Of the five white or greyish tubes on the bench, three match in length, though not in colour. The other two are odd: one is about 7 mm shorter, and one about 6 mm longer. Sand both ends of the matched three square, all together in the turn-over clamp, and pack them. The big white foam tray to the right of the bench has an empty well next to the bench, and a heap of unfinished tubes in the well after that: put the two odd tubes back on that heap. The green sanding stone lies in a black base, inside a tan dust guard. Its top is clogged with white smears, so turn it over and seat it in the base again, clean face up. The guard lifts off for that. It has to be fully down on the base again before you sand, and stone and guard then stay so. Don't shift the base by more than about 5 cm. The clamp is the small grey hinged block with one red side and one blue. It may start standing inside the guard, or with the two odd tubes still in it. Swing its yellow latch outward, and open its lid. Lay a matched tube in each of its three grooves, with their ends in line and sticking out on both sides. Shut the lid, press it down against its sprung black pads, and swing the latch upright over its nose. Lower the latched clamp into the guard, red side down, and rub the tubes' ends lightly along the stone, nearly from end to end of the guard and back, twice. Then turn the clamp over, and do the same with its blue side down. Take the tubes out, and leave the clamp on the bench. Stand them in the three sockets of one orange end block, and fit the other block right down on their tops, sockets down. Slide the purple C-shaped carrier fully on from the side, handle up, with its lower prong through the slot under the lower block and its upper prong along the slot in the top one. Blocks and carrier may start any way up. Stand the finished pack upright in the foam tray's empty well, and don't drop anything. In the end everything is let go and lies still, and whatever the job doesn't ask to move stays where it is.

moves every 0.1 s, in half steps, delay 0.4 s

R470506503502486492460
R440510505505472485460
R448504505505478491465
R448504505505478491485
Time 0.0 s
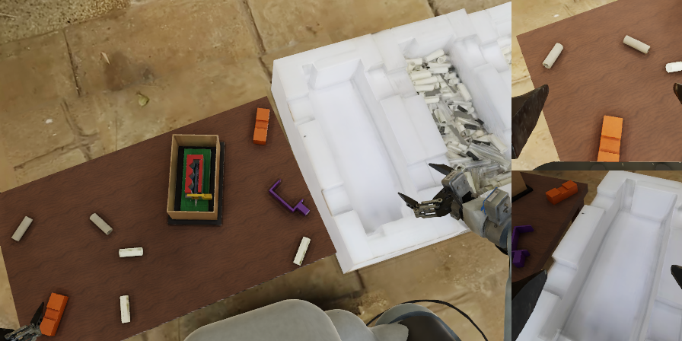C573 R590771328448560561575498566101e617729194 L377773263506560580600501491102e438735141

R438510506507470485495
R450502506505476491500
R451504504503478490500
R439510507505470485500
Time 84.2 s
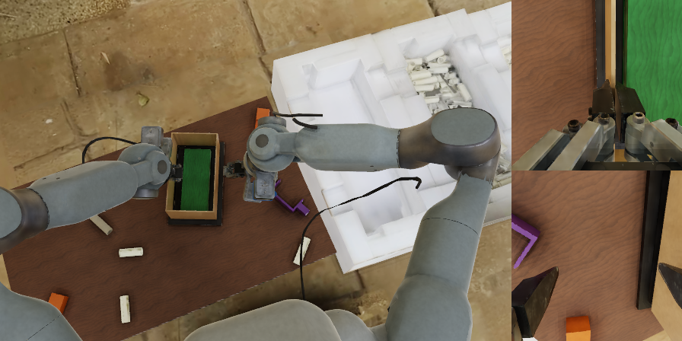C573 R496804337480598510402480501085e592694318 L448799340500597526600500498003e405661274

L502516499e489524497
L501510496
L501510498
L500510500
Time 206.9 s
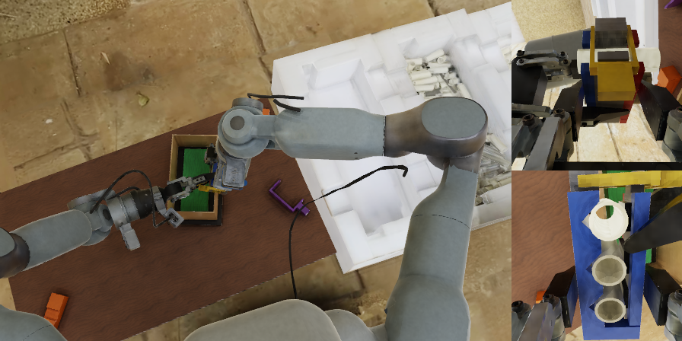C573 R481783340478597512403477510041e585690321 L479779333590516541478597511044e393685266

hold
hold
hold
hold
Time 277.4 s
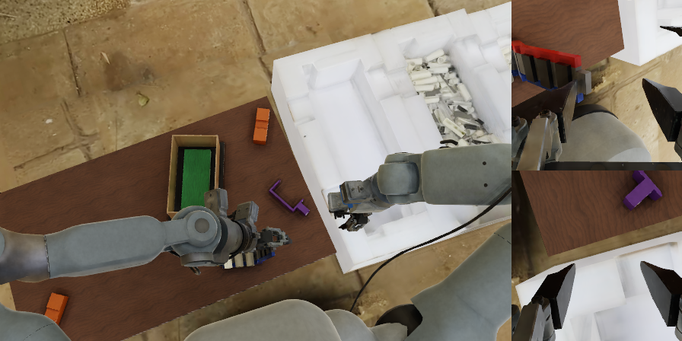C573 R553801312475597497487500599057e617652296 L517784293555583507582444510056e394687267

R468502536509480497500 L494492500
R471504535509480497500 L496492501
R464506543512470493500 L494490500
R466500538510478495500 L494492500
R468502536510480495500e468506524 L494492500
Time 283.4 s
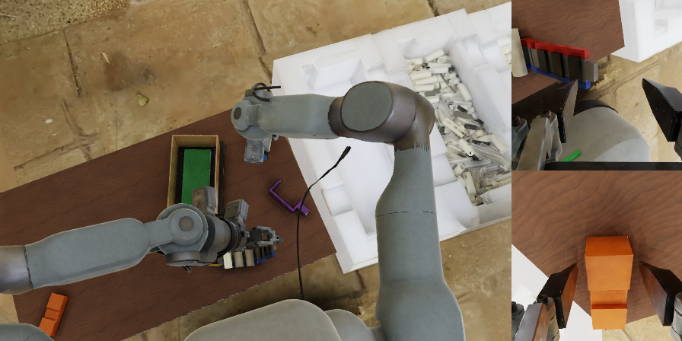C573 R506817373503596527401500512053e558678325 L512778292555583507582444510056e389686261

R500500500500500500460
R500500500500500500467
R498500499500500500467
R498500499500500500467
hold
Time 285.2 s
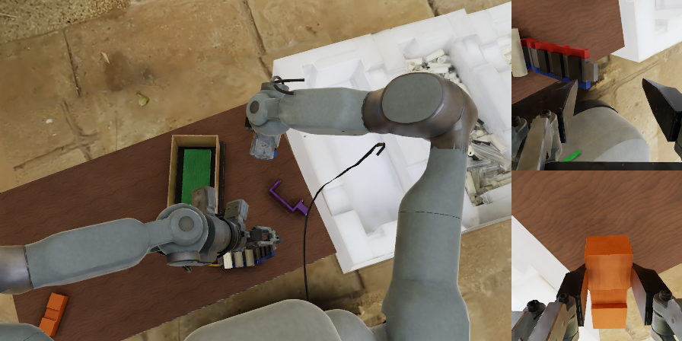C573 R505803370486595529402482511034e576671323 L512778292555583507582444510056e389686261

R494472465506498537490
R496474465504500535490 L497498503501500498500
R494476463504498537490e578534457 L496498507503498497500
R496474465504498537490e573538453 L485494529510492486500
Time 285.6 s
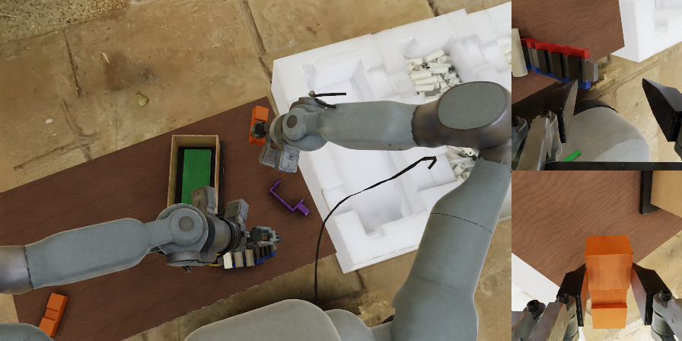C573 R503796365460585533411455508034e595671316 L512778292555583507582444510056e388686261

R498474466504500537490 L477488543515486477500
R491470466506498537490 L469492547515484477500
R495472467506498537490 L474492544515484477500e471500450
R497474470504500537490 L474492544516484475500e479492458
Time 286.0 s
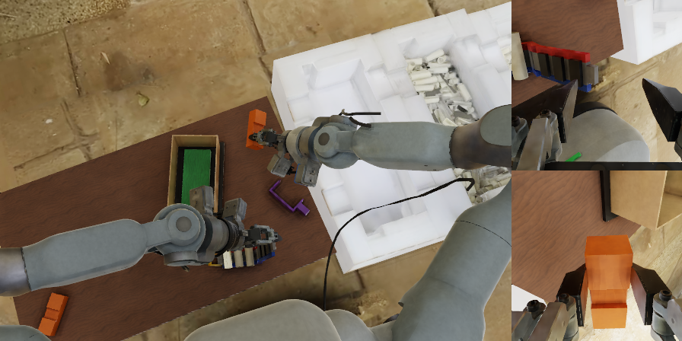C573 R502791359439571536425433505034e610676309 L511777295559580511579440508056e386686257

R498476470504500537490 L468492545517486478500
R498474472506498537490 L467494547517486478500
R501476475506500535490 L472494546516484475500
R501476475506500535490e511542484 L470498543514484475500e496496493
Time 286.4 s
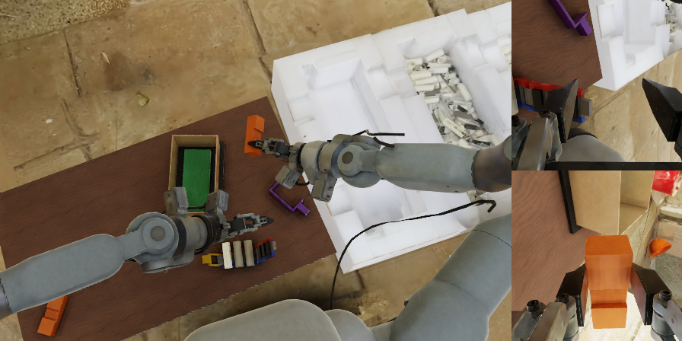C573 R500785352422550537446416501034e618682302 L506774305571565527566425508056e380689246

R500476473506500535490e505546489 L470496545515486477500e500490506
R501478475504500535490 L467498547516486480500
R499478475504498535490 L469494547517486478500
R497478476505498533490 L470498543515488477500e507514517
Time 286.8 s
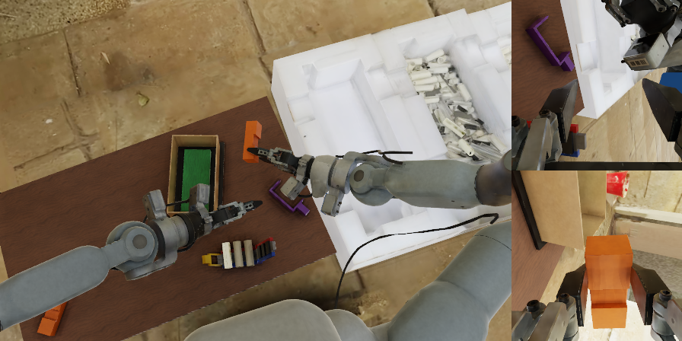C573 R499779347412528537468405496034e620688299 L502771314577549541552415504056e377691239

R499484481504500528490 L473496542512488481500e512502529
R498486485504500522490 L478502533510492488500
R499488489503500518490 L482500526509494490500
R498490491502500515490 L487500521507494492500
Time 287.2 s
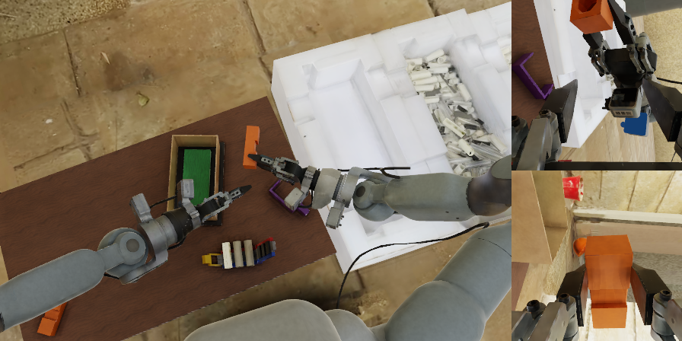C573 R498773340407500537497400492034e619698299 L496768324580526554534406496056e378693240

R498492493503500511490 L490500518504496493500e515488534
R497492495502500509490e500520494 L493498515504496493500e517478541
R499492496502500509490e500518492 L492500512505498497500
R501492496502500509490 L491502510503498497500
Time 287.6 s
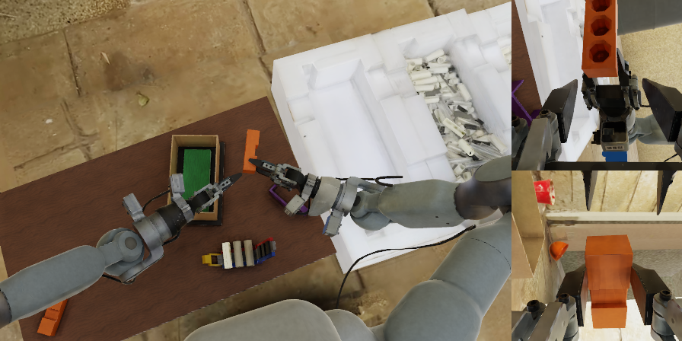C573 R498770338408488536510401491034e617703299 L493767329579517559527404492056e379694243

R499494496502500507490 L492498512503498497500
R497492495502500507490 L495500511504498495500e512494522
R499494496 L495498509e513490525
L497504503
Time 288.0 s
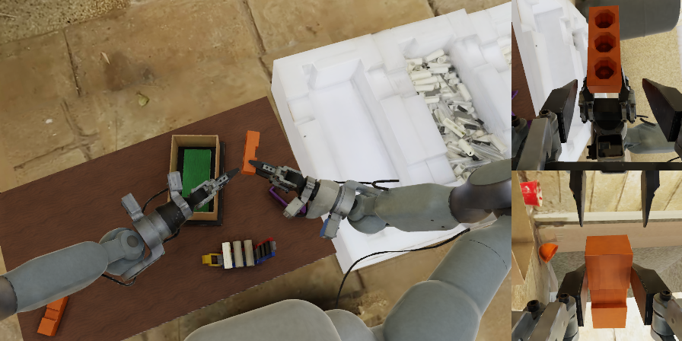C573 R498769337409481536517402489034e615707299 L491767332578511562522403489056e382693249

L497500503
hold
hold
hold
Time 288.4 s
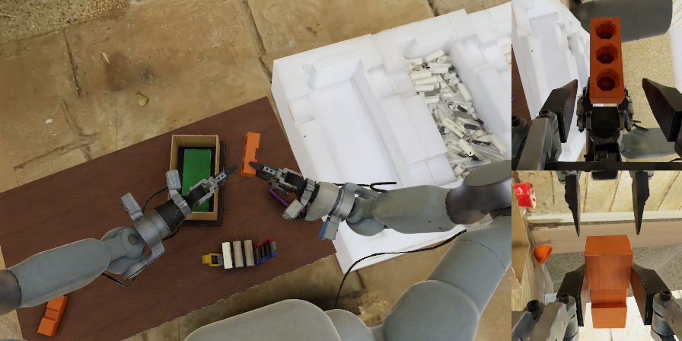C573 R497769336409478536519403489034e615709299 L491767333578508562520403488056e383693251

hold
L514500515
L526502525501498498500
L530502526
L517506513
L513504512
L513504512
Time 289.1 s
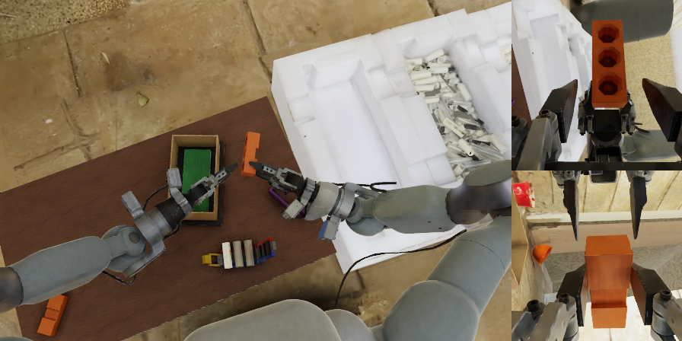C573 R498768336409478536520403489034e615709299 L492766335578508563520403488056e384693253

L516502511e513500520
L511504512e511498518
L510502509
L506502508
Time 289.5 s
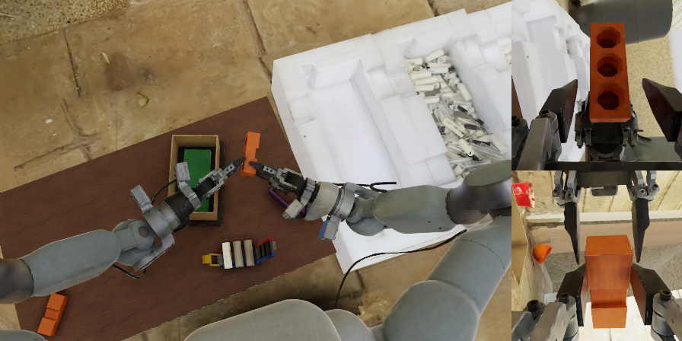C573 R498768336409478536520403489034e615709299 L497767339577508563519403488056e387695257

L508502509
L510500509
L507502506
L503502503
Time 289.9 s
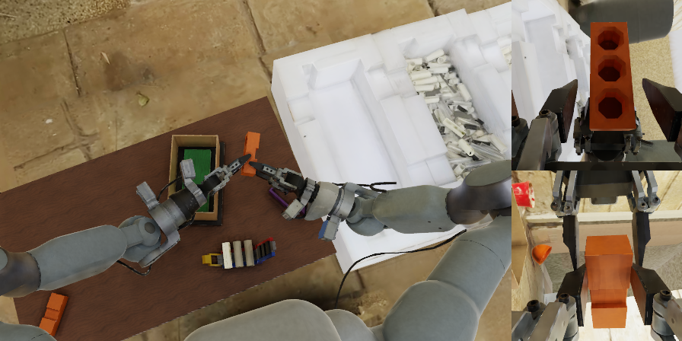C573 R498768336409478536520403489034e615709299 L499767340577508563519403488056e389695260

hold
hold
hold
L500502500498500499460
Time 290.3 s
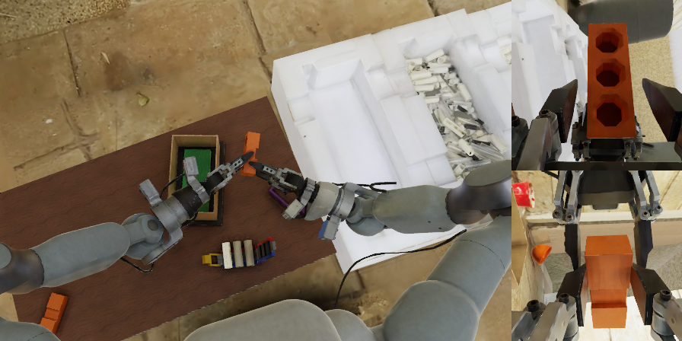C573 R498768336409478536520403489034e615709299 L500767342577508563520403488056e390695261

L500500500498500499460
L500500500500500500460
L500500500500500500468
L500500500500500500468
L500500500500500500468
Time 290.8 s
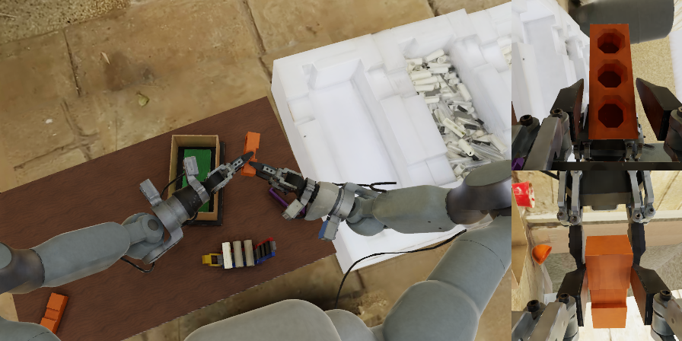C573 R498768336409478536520403489034e615709299 L500767342577508563519403488040e390695261

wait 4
R500500500499500502519
R500500500499500502519
R498500499500500500517
R498504499498500499506
R500504500
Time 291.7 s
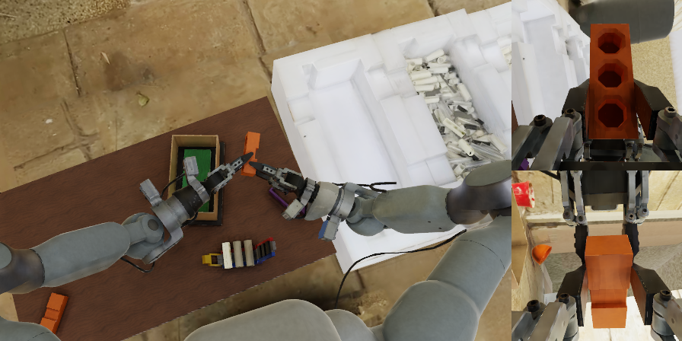C573 R498768336410477536520403488034e615709299 L500767342577508563519403488034e390695261

R500504500
R498504499
R498504499
R522510490 L489500507501502502490
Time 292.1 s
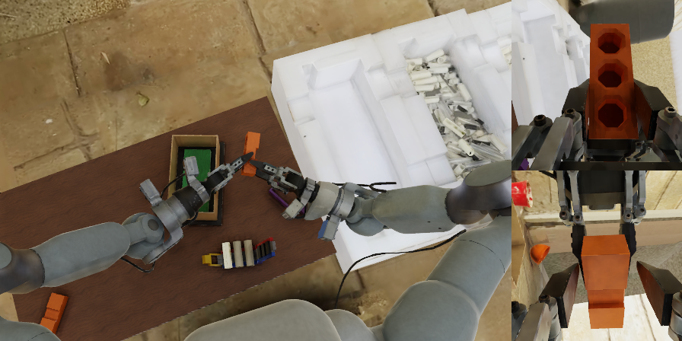C573 R498768336410477536521403488051e615709299 L500767342577508563519403489034e390695261

R543516482 L480502513502502507490
R556522479 L486516525506502521490
R554520479 L498534529509504534490
R550516480e531502466 L510536530509506538490
R548516481e532502462 L508536530509506538490
R546512487 L508536530509504538490
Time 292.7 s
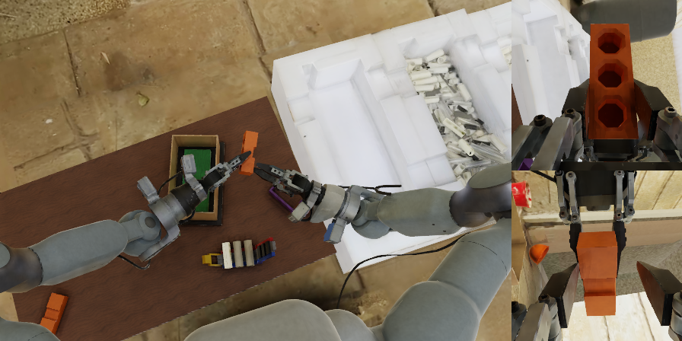C573 R504769333410476536521403488052e618709296 L497770344577513562526404487034e391693262

R542506485 L508538530507504538490
R538506484 L508536528508506536490
R536508484 L505536531510506536490
R534508485e521498471 L505538531509506538490
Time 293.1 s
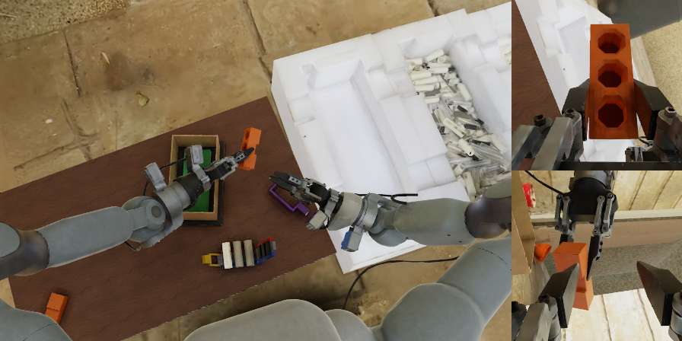C573 R512770330410476536521403489052e622708291 L499777349574528561548414481034e395688268

R534508485e522500469 L507536531509506538490
R532506491 L507536531509506538490
R526504489 L505538531509506538490
R524504490 L505536531510506536490e546500526
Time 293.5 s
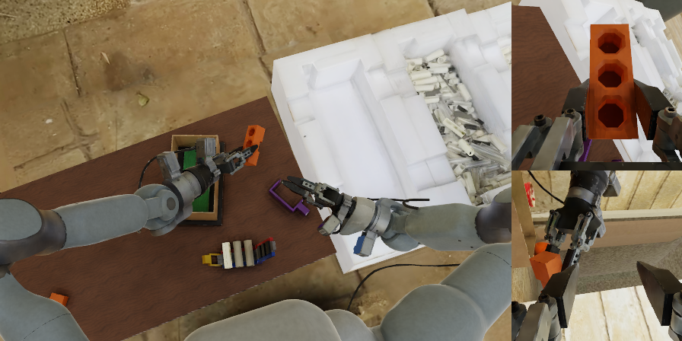C573 R519770327410476536521403489052e625706288 L501786354567544560568431475034e404682276

R522506490 L505536531510504536490e540510520
R519508491e512500481 L509536532508502536490
R517508493e513502479 L517536528508506536490
R513506498 L510538530507506538490e550520521
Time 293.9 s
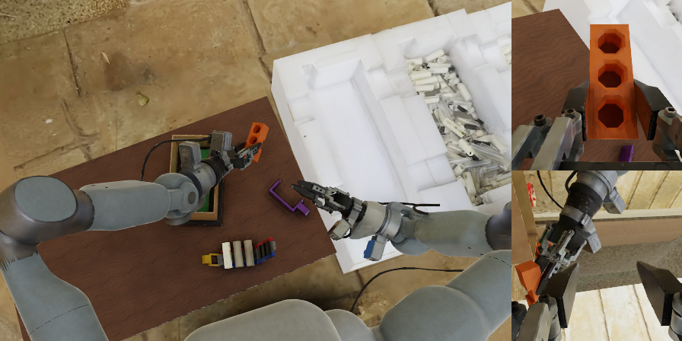C573 R525770324410476536521403488052e629706284 L502795361554559561584458466034e418678285

R511506497 L503538532507506538490e538532513
R507504498 L506520521505502518490
R505504497 L510518509504500507490
R502504499 L498526508502500507490
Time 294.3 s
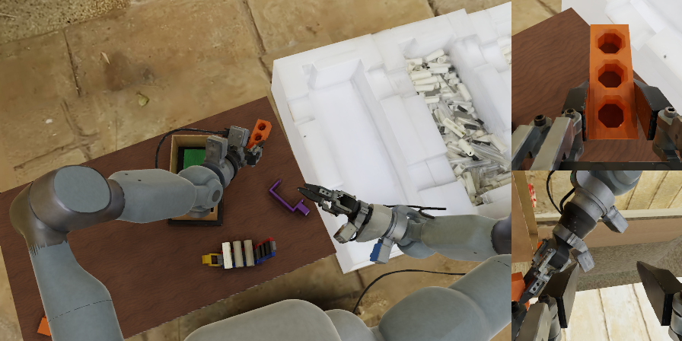C573 R528770323410476536521403489052e630706281 L504803366540567563591480463034e427680290

R502506499e507504485 L503530503500502506490e488548492
R502506499e507506483 L499524504e476550489
R504506499 L498518506502496501490
R504504499 L503512505
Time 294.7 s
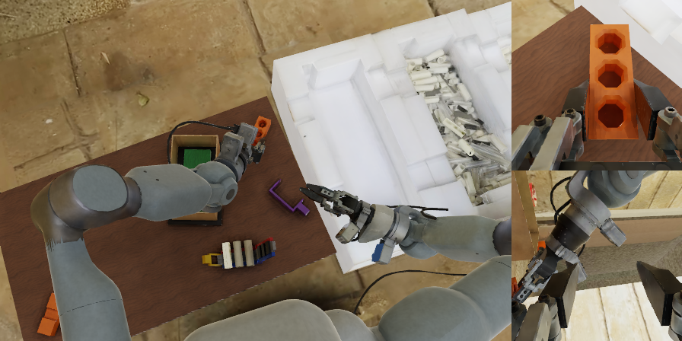C573 R529771323410476536521403489052e631705280 L505809369531570564592495461034e432686291

R502506499 L505512504501500502490
R502506499 L501512502e490526493
R501506498 L499512502501502504490e486528492
R501504498 L498512501
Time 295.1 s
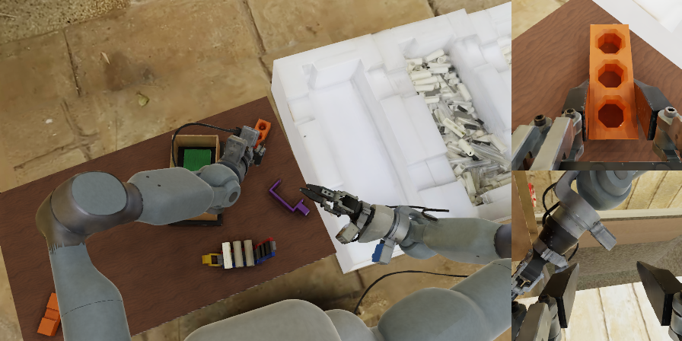C573 R529770323410476536521403488052e632706279 L504813370530570565592497461034e430692290

R501504498 L501504504
R501504498e505504489
R502504499e505504489
R504504501
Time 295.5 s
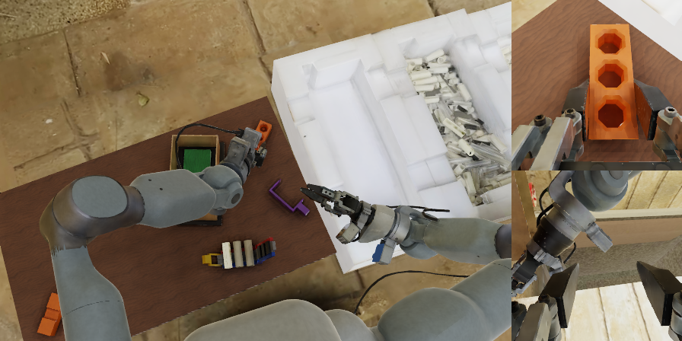C573 R529771323410476536521403489052e632706279 L505815370529571565592500460034e430696289

hold
hold
L500500500500500500520
L500500500500500500520
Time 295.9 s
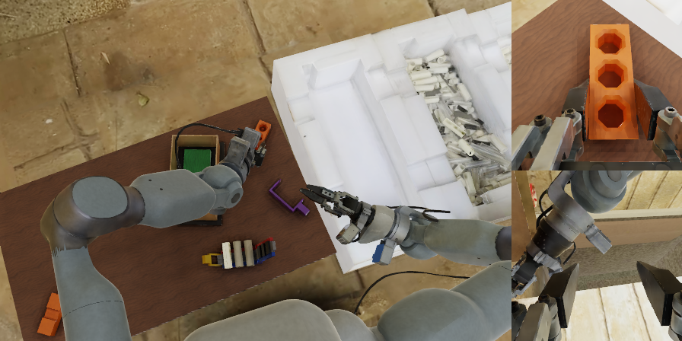C573 R529771322410476536521403489052e632707277 L504816370528571565592500460034e430696289

L500500500500500500517
L500500500500500500505
hold
hold
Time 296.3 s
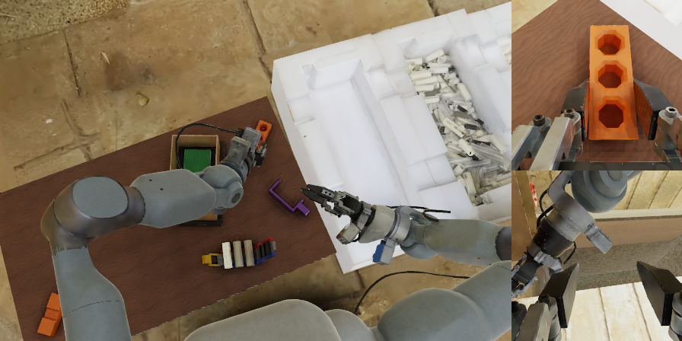C573 R529771323410476536521403489052e632707277 L505816370528571565592500460041e430696289

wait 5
R489506495497496489473 L491478481
R480514492494490479473 L482458463
R475504493496490480481 L479448458
R471504491496490480494 L480440471
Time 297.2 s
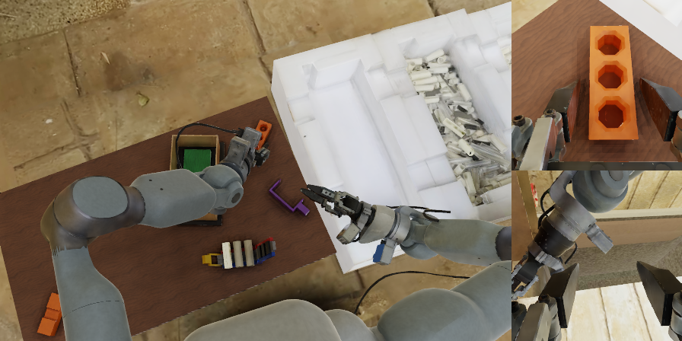C573 R529771323410477536521403489052e633705277 L505816370528571565592500460052e429695289

R472508489492490479500 L478434483e448462478
R475504493493492481500 L477436493e451470477
R472504489494490479500 L470444495
R468508488493488475500 L460446494
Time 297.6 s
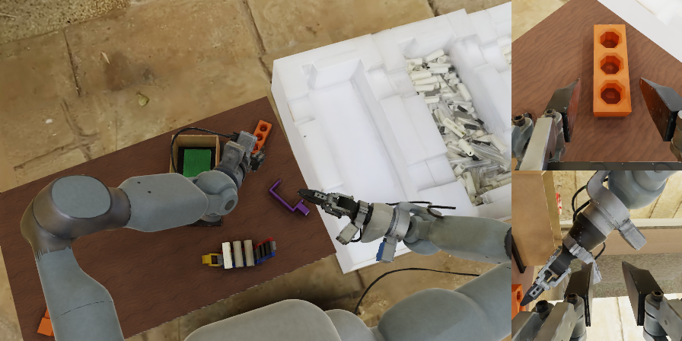C573 R526776320405494531504400495025e635700276 L501807363529571565592500460052e422689287

R473500494495490482500 L459458498
R471500493495490482500 L451474496
R468510488493488475500 L438486492e452486467
R473498494497492482500 L442492497e459494471
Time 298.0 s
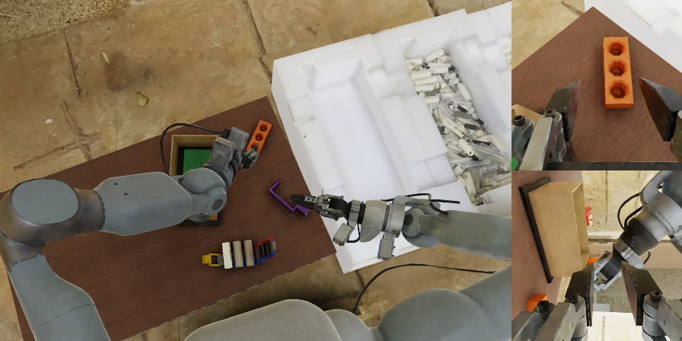C573 R521780318404514523486401501025e637695274 L494795363528571565592500460052e413682283

R471498493495492482500 L449494497
R468510488491488474500 L443494493
R471496493496490484500 L444496498
R469498493495490482500 L445496496
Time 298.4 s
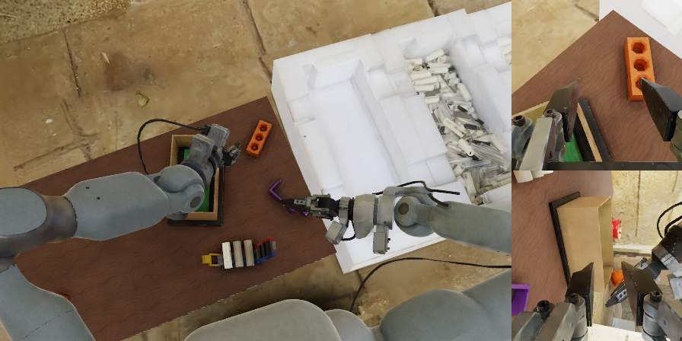C573 R517783316406528517472404504025e638691273 L485792362528571565592500460052e406677278

R465516485490488472500 L441492495
R466496494496490486500 L446496498
R467498492496490484500 L457488498
R470516489492488470500 L451478496
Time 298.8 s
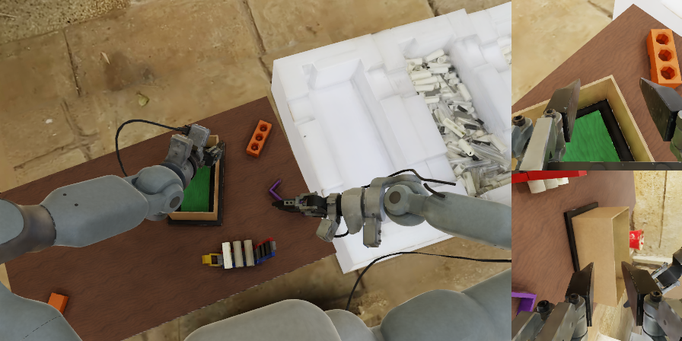C573 R513787314412547508453412508025e637691275 L475790361530570565591499459052e399675272

R453506484492482470500e468536545 L434474497
R454506486492482470500e460540551 L439474496
R458512487490486470500 L447474497
R458514487490486470500 L447474497
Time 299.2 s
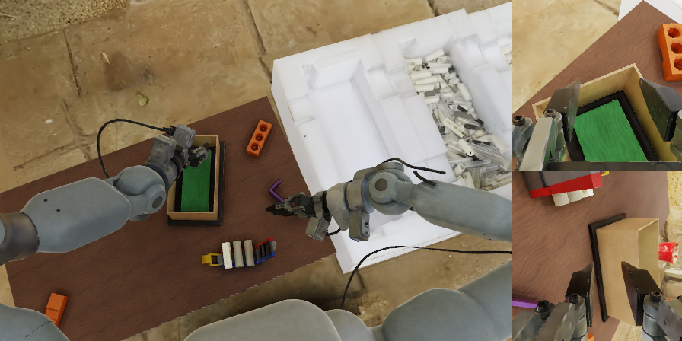C573 R508791312422563498437423509025e634694280 L464788361529570565591500460052e394672267

R460514494491486468500 L453476496
R461516492491484468500 L455478497
R461516492493486469500 L459480498
R462518493491486468500 L461482499
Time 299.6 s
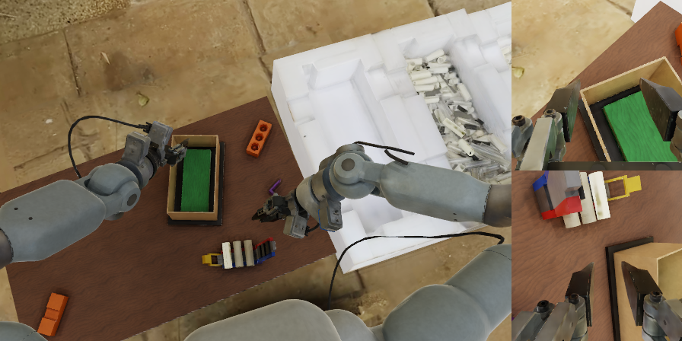C573 R502794308438577486422438506025e626700290 L454783360529570565592500460052e390668261

R464520493491486466500 L465484498
R463520497491486466500 L467484498
R466518494492488470500e388514546 L473488498
R471516500495490475500e402506533 L479492500
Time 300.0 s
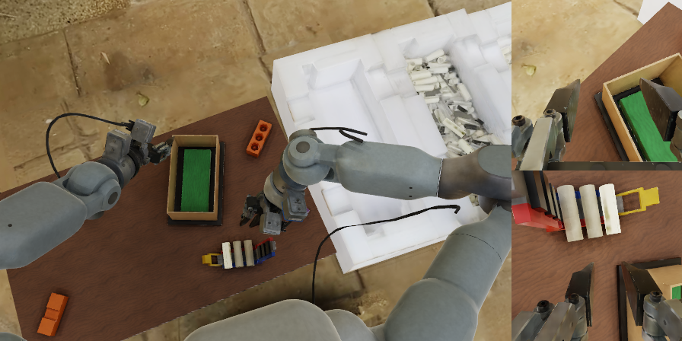C573 R494798304463589472408462500025e605705307 L445779360529571565591500460052e386665255

R479514500494494477500 L485494500
R486508504498496487500 L490496499
R489506503498498491500 L492498500
R492506500497496489500e451472519 L494498498
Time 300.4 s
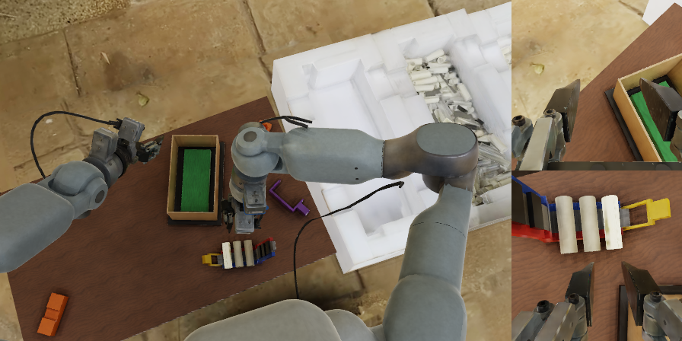C573 R489801302484592464402480493025e587708316 L441777359529570565592500460052e385664252

R484504497497496491500e444464521 L494498498
R488504505501496490500 L494498498
R491506502499496489500 L494498498
R489504497497496491500 L494498498
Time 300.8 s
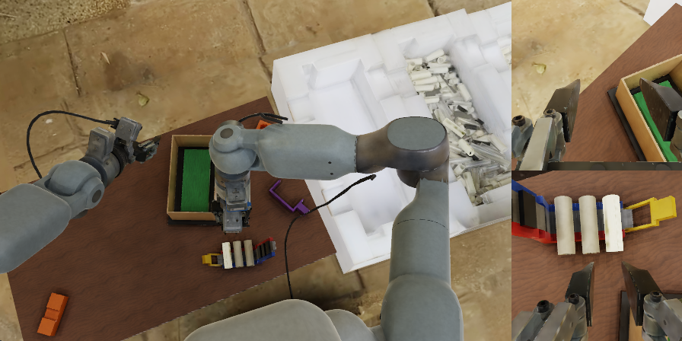C573 R486804300496592460401491490025e574707320 L440776360529570565592500460052e384663251

R489504501498496493500e453468511 L496498499
R493504502e468468509 L496500499
R500500508
hold
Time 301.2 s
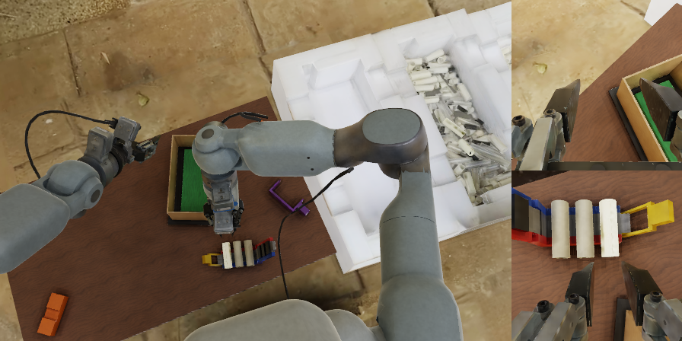C573 R484805300503591459401498487025e565703322 L439776360529570565592500460052e384663251

hold
hold
hold
hold
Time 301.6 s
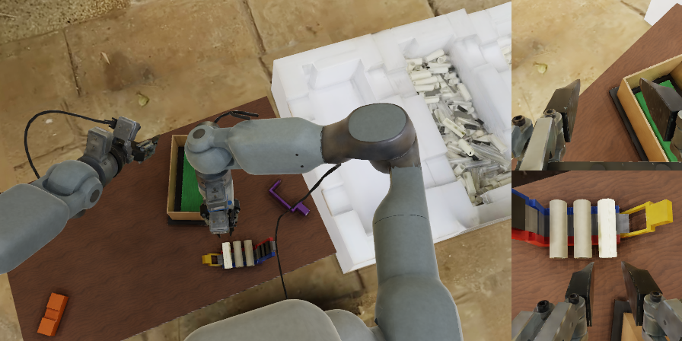C573 R483805300505591458401500486025e561701323 L439776359529570565592500460052e384663250

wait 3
R499516489
R499528483
R501532477
R501520484e487496502
R502516488e487490502
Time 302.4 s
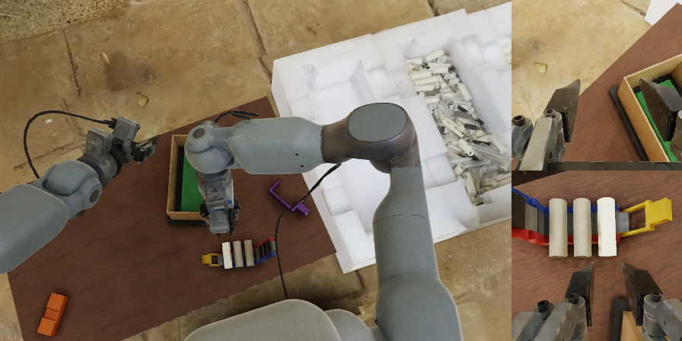C573 R483806301505591459401499486025e560701323 L439776359529571565592500460052e384663250

R502516494
R502516492
R500514492
R500516492
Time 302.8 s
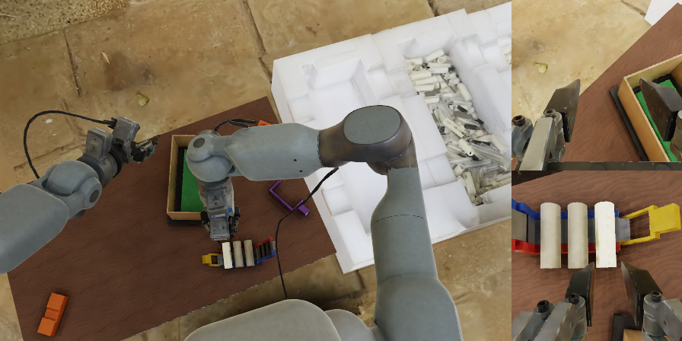C573 R483810297505591458401499486025e559702323 L439776359529571565592500460052e384663250

R500514492
R500514492
R500514494
R499510496
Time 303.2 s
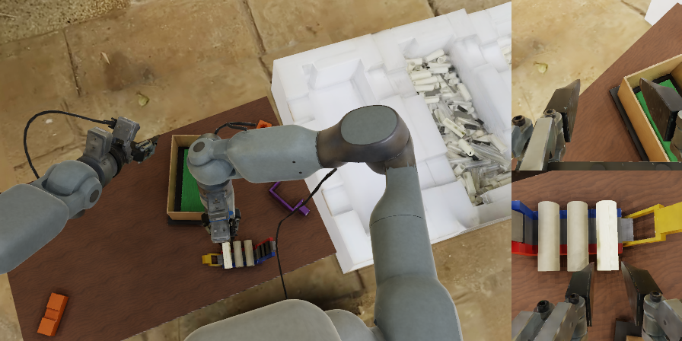C573 R483812296505591459401499486025e558702323 L439776359529571565592500460052e384663250

R501504498
hold
hold
R501502498500500500475
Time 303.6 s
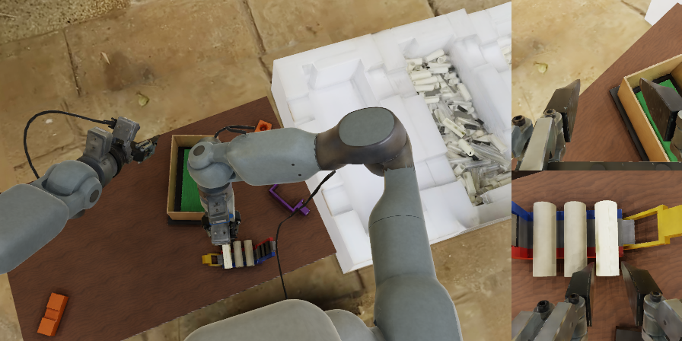C573 R484815295505591459401499486025e558703323 L439776359529571565592500460052e384663250

R501502498500500500475
R501502498500500500483
R499502498500500500483
R499502498500500500483
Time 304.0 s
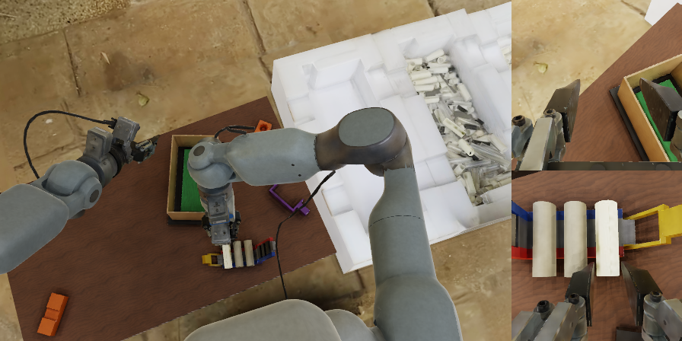C573 R484815295505591459401499486018e558703323 L439776359529571565592500460052e384663250

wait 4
R501460502
R503420505504500501490
R503398530515496507490
R508402544524492509490
R515426555530490511490
R517446555533490514490
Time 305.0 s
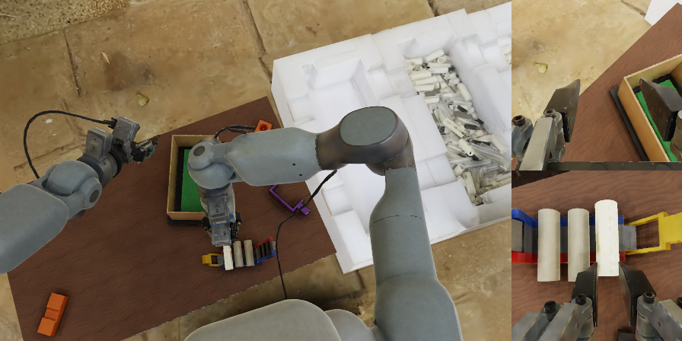C573 R484808295505591459401500486018e561699323 L439776359529571565592500460052e384663250

R519470556533490514490
R519484554531490514490
R519494554531490514490
R521496556531490514490
